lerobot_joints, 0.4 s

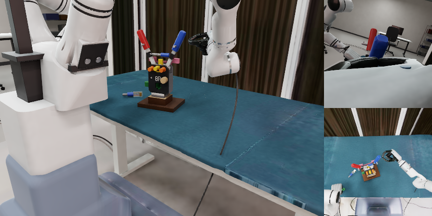R joints 60 -87 -2 -57 -80 69 80, 494 -58 285, -22 97 14, 95 18 27, 0, tips -6 103 108, -25 106 143, -24 69 86, -40 74 73, -55 78 62. L joints -76 -111 44 -107 -14 99 -4, 307 330 9, 2 1 -100, 99 17 2, 16, tips -13 97 115, 3 115 148, 10 72 83, 28 75 80, 45 79 71. Camera -314 -648 377, 70 63 -35, 67 -74 0
{"right_j1.pos": 59.8, "right_j2.pos": -87.2, "right_j3.pos": -1.7, "right_j4.pos": -57.4, "right_j5.pos": -80.0, "right_j6.pos": 69.2, "right_j7.pos": 80.4, "right_grip.pos": 0, "right_thumb_x.pos": -5.9, "right_thumb_y.pos": 102.8, "right_thumb_z.pos": 108.1, "right_index_x.pos": -24.7, "right_index_y.pos": 105.9, "right_index_z.pos": 143.3, "right_middle_x.pos": -23.9, "right_middle_y.pos": 68.8, "right_middle_z.pos": 86.0, "right_ring_x.pos": -39.5, "right_ring_y.pos": 74.4, "right_ring_z.pos": 73.4, "right_little_x.pos": -55.3, "right_little_y.pos": 77.5, "right_little_z.pos": 62.0, "left_j1.pos": -76.3, "left_j2.pos": -110.9, "left_j3.pos": 44.4, "left_j4.pos": -106.6, "left_j5.pos": -13.9, "left_j6.pos": 98.9, "left_j7.pos": -4.1, "left_grip.pos": 15, "left_thumb_x.pos": -13.0, "left_thumb_y.pos": 97.3, "left_thumb_z.pos": 115.4, "left_index_x.pos": 3.1, "left_index_y.pos": 115.0, "left_index_z.pos": 148.3, "left_middle_x.pos": 10.2, "left_middle_y.pos": 72.4, "left_middle_z.pos": 83.2, "left_ring_x.pos": 28.4, "left_ring_y.pos": 75.2, "left_ring_z.pos": 79.9, "left_little_x.pos": 45.0, "left_little_y.pos": 79.5, "left_little_z.pos": 70.7}

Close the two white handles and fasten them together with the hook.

{"right_j1.pos": 59.8, "right_j2.pos": -87.2, "right_j3.pos": -1.7, "right_j4.pos": -57.4, "right_j5.pos": -80.0, "right_j6.pos": 69.2, "right_j7.pos": 80.4, "right_grip.pos": 0, "right_thumb_x.pos": -6.2, "right_thumb_y.pos": 102.6, "right_thumb_z.pos": 108.8, "right_index_x.pos": -24.6, "right_index_y.pos": 105.1, "right_index_z.pos": 142.9, "right_middle_x.pos": -23.9, "right_middle_y.pos": 68.8, "right_middle_z.pos": 86.0, "right_ring_x.pos": -39.5, "right_ring_y.pos": 74.4, "right_ring_z.pos": 73.4, "right_little_x.pos": -55.3, "right_little_y.pos": 77.5, "right_little_z.pos": 62.0, "left_j1.pos": -78.0, "left_j2.pos": -110.2, "left_j3.pos": 43.1, "left_j4.pos": -108.8, "left_j5.pos": -14.3, "left_j6.pos": 98.6, "left_j7.pos": -3.7, "left_grip.pos": 0, "left_thumb_x.pos": -12.9, "left_thumb_y.pos": 97.1, "left_thumb_z.pos": 115.8, "left_index_x.pos": 3.1, "left_index_y.pos": 115.0, "left_index_z.pos": 148.4, "left_middle_x.pos": 10.2, "left_middle_y.pos": 72.4, "left_middle_z.pos": 83.2, "left_ring_x.pos": 28.4, "left_ring_y.pos": 75.2, "left_ring_z.pos": 79.9, "left_little_x.pos": 45.0, "left_little_y.pos": 79.5, "left_little_z.pos": 70.7}
